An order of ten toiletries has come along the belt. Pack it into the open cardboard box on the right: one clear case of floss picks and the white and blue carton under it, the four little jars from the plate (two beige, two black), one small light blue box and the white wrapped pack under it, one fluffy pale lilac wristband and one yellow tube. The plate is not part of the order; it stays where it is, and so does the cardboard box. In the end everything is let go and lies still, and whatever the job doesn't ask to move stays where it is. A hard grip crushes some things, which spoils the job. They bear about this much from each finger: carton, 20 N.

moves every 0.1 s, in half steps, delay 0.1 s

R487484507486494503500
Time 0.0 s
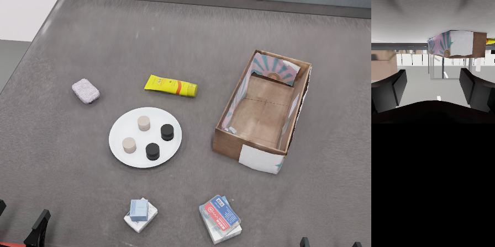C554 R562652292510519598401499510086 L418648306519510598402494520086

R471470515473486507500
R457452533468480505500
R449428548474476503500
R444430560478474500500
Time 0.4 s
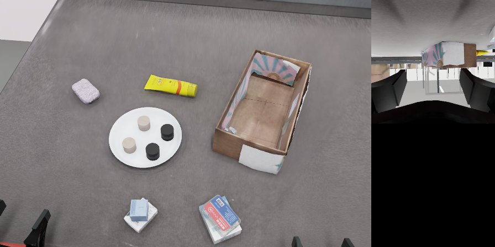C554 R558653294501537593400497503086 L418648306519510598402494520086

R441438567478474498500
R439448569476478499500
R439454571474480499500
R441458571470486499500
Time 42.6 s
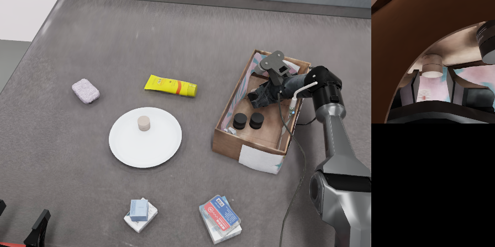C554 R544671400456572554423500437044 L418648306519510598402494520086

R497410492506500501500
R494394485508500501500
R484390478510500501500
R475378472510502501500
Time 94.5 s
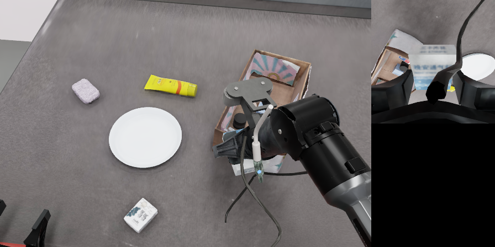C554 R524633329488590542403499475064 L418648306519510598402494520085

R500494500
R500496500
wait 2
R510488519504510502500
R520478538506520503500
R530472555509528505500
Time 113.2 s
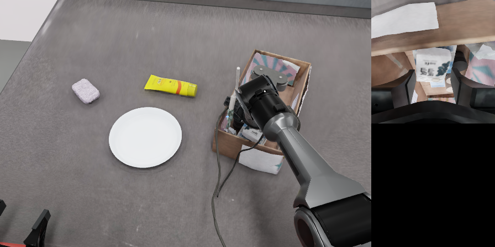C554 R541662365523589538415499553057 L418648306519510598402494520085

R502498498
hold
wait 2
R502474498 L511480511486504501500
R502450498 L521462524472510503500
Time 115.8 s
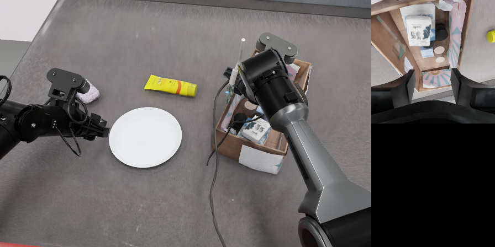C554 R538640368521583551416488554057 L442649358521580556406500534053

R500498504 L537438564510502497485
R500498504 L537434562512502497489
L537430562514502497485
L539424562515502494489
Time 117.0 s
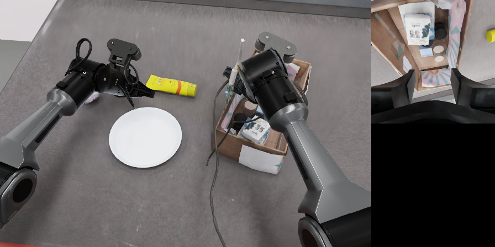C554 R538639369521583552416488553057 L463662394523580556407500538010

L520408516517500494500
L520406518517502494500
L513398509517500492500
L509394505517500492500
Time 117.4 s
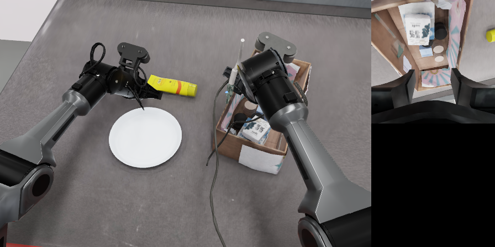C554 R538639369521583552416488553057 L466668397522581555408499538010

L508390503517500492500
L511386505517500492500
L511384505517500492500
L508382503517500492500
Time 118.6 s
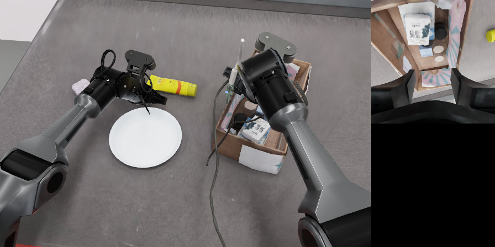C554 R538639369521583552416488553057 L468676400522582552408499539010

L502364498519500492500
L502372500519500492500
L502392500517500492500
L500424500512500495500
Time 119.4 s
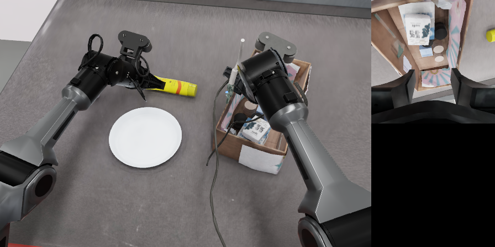C554 R538639369521583552416488553057 L469658400525577559408499539010

L500506502
L500504502
hold
hold
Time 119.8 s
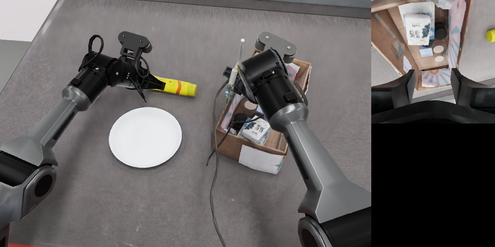C554 R538639369521583552416488553057 L469659400525577559408499539010

hold
hold
L502516502494500503500
L502534504490500503500
L504546504492500503500
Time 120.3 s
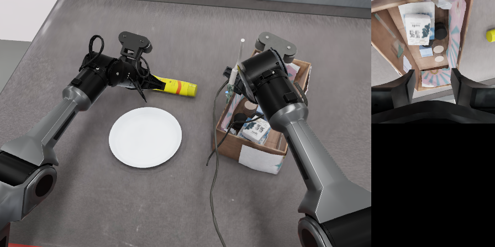C554 R538639369521583552416488553057 L469660400524577559408499539010

L504550504
L505546506500500500500
L507544509
L508538515506500497500
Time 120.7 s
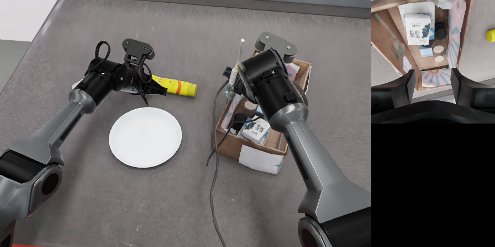C554 R538639369521583552416488553057 L469667401524578557408499539010

L508532519508500495500
L507522523510498495500
L503516528512498495500
L499508532512498495500
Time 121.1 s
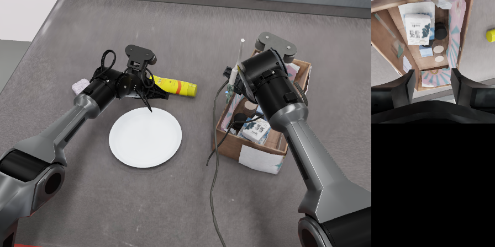C554 R538639369521583552416488553057 L471671404526575561408500539010

L498502534513498495500
L496500535513498495500
L494494535513498495500
L493490533512498495500
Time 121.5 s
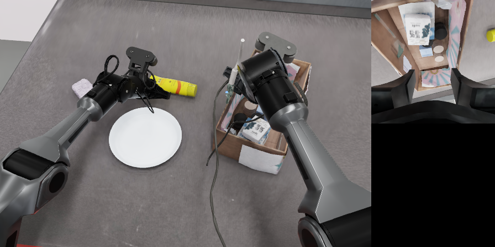C554 R538639369521583552416488553057 L472674408527571565408500538010

L495490525510498497500
L496490523510498497500
L499488524510498497500
L499488526512498495500
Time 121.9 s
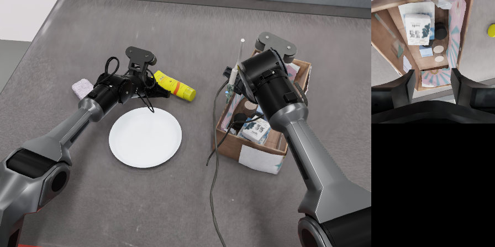C554 R538639369521583552416488553057 L471674411527568568407500538010

L499488524512498495500
L496486521510498495500
L496486515506498497500
L493486511
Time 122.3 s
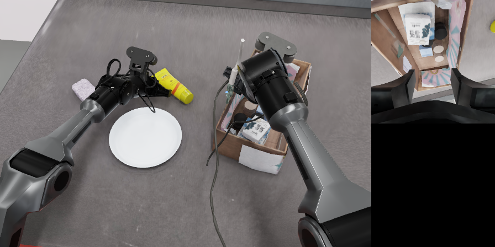C554 R538639369521583552416488553057 L472675413528566570407499538010

L493486511
L493486511
L493484511
L495488509
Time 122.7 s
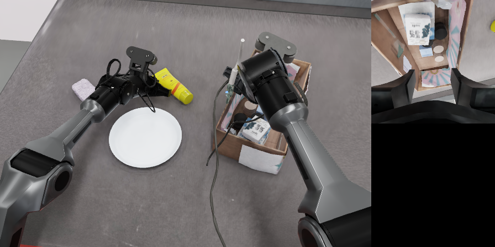C554 R538639369521583552416488553057 L472675413528565570407499538010

L496492504
L498496500
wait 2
R479492514506488499500 L479482494502488500500
R461486528512474497500 L459466490502478500500
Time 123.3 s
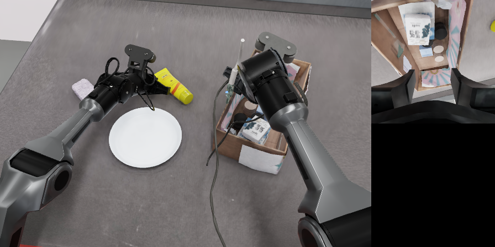C554 R538639369521583552416488552057 L471674414528565571407500536010

R446482538514466497500 L442448486504470500500
R436480539514464497500 L438436484504466500500
R437484533510470499500 L446444484504470500500
R437484533510470499500 L444450482502470500513
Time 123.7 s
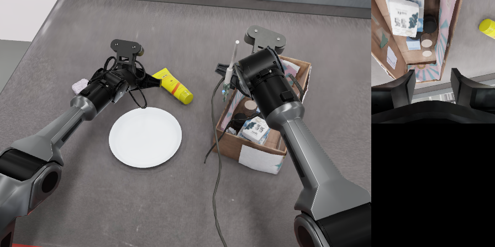C554 R532637375514579560408488538057 L461665413515562577402500520010

R435482533512470499500 L441458478498468502513
R439480533512472501500 L441462476496470504506
R430480538514466501500 L435464475499464506520
R420480543516460500500 L429466475499458506520
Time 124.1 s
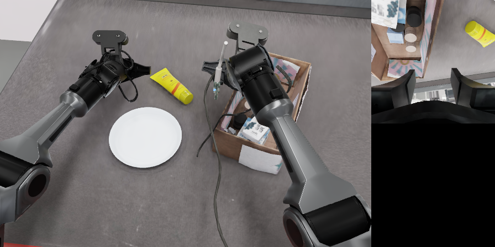C554 R524636381506576565403488523057 L452655411503561579400502502027

R413484547520454500505 L423472474499452506528
R409488550522452500505 L421476474497450508519
R407494548524450499505 L415478475499450510527
R407496548524450501500 L409482475501448510520
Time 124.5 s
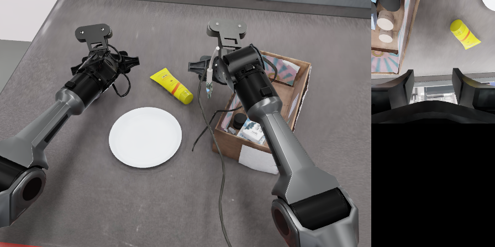C554 R514639389493571570400491499062 L441649408484560578403503477064

R408498546524450503500 L405500474499448510514
R412496546524452503500 L403514472499446512505
R420498543525454505506 L401532474499446514500
R426500540525456505506 L399548475497444514500
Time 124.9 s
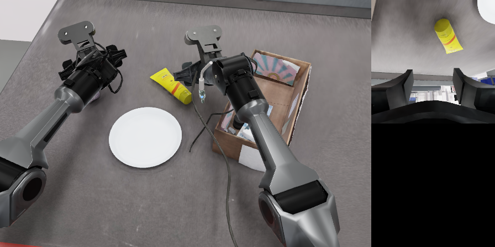C554 R501647397475567570404495471065 L430647405465559573412506453083

R446482526521470510500 L421542480496458517500
R454482519519474510500 L444528484494474517500
R460478516519476512500 L460510486494486519500
R460474516520478514500 L466502487494490519500
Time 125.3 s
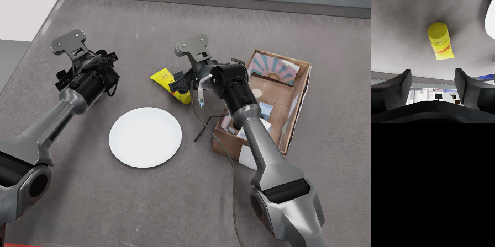C554 R495656401464564568412500453069 L423652403455560566421507439083

R467464512516484514500 L466504487494490519500
R471460509514488515500 L466504487494490519500
R472458505514490517500 L471506489496492517500
R474460499512490515500 L481506492495494513500
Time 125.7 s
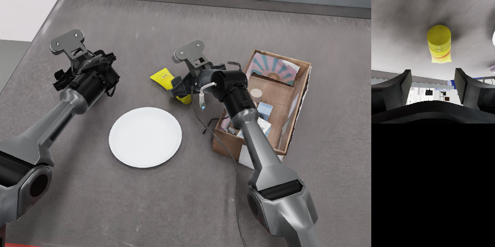C554 R493661404459562567416503446069 L421651402451558565422504437083

R474458501512490517500 L487506493497496506500
R476446503512492517500 L493506495
R478438504514494519500
R478446504512494517500
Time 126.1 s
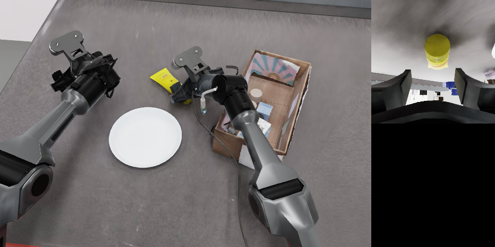C554 R492665404455561565419504441069 L419652402447557563423500436083

R478452504510494517500
R478446502510498517500
R480442498506498517500
R479438496506500517500
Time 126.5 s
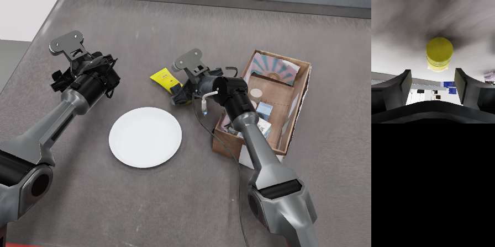C554 R491667405454560565421505439069 L419652402447557563423500436083

R479432496506500519500
R481436496506500517500
R481434496506500517500
R483440496506500515500
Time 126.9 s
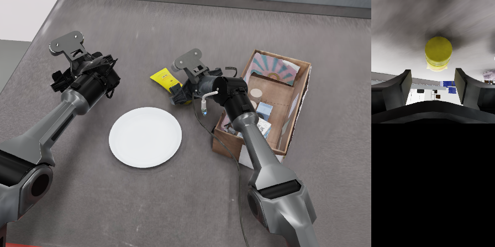C554 R491666404453559565421504439069 L419652402447557563423500436083

R488452497505500513500
R492470499505500508500
R496490500
R500506500
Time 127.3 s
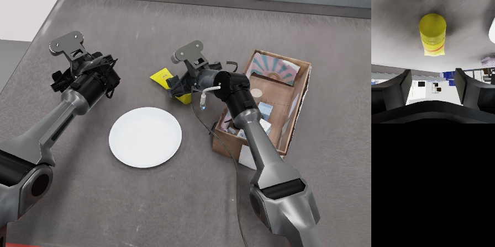C554 R489658404449554567421501439069 L419652402447557563423500436083

R500510500
R500506500
hold
hold
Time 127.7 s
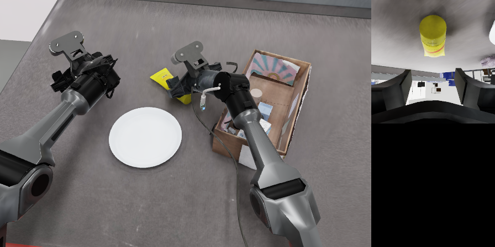C554 R489659404449554567421501439069 L419652402447557563423500436083

R498520500496500500500
R494538501494500499500
R494554501492500499500
R494568501492502499500
R494566501492502499500
R494560501
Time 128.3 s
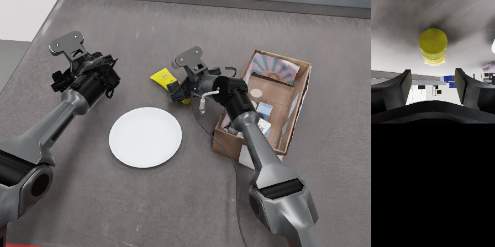C554 R489666405450557566420500440069 L419652402447557563423500436083

R494542499
R494534499
R494522497498498498492
R494512497500498498492
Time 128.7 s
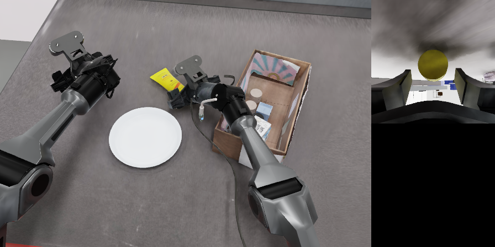C554 R489672405451557565420499440068 L419652402447557563423500436083

R494510497498498498485
R494510497498498498485
R493510495498498500485
R493514493496498498485
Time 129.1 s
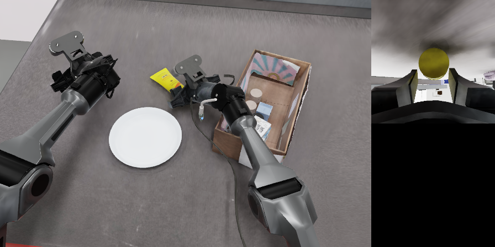C554 R489671405450557566420500440047 L419652402447557563423500436083

R495514494496498498485
R496508496498500500487
R498506496498500500492
R500508498498500500492
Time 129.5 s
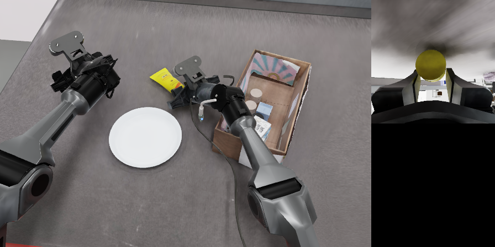C554 R489672405450557565420500440041 L419652402447557563423500436083

R500482496498502500492
R500458496498504500490
R507420491498514502490
R515384490500524502490
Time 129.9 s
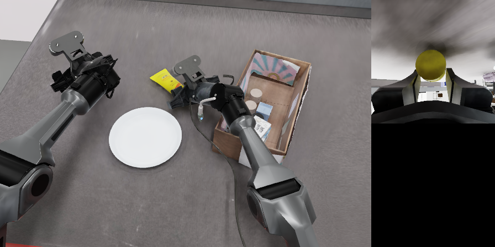C554 R489672404452560564419499441041 L419652402447557563423500436083

R535358490502534504490
R551338487505540506490
R570342480504540504490
R588354477502540502490
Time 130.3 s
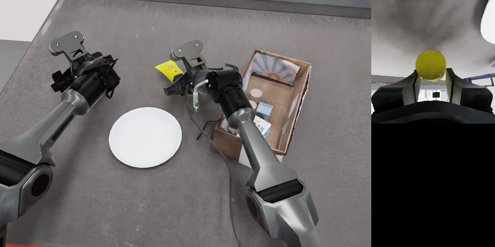C554 R493656401463563568411496455041 L419652402447557563423500436083

R588382479502536500490
R587408483502532498490
R566436495504522498490
R545460503506512497490
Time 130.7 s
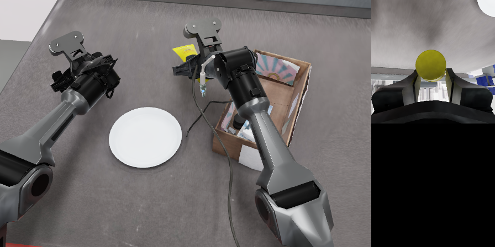C554 R503640397475565572404495472041 L419652402447557563423500436083

R527472507508506497490
R521474510510504497490
R519472510510504497490
R517468512512504497490
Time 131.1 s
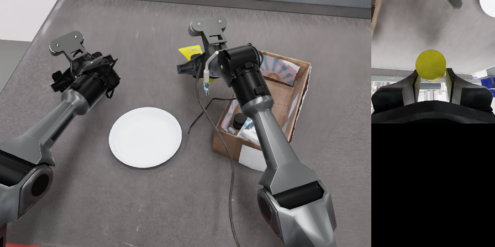C554 R505640396477567571404495474041 L419652402447557563423500436083

R515468510512504499490
R513478509508502499490
R507486505
R502496504
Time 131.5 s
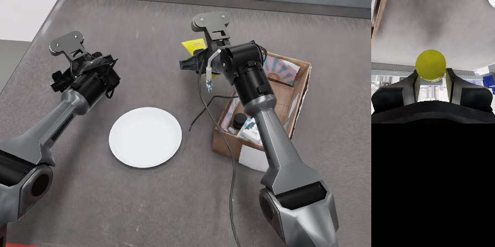C554 R507636397479564574403496475041 L419652402447557563423500436083

hold
hold
R498504500
R498504500
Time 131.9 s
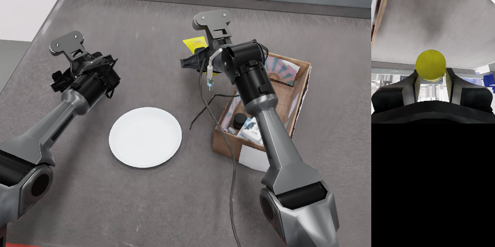C554 R507635398479563574403497475041 L419652402447557563423500436083

R498504500
R498504500
R498504500
R498504500
R498504500
R498504500
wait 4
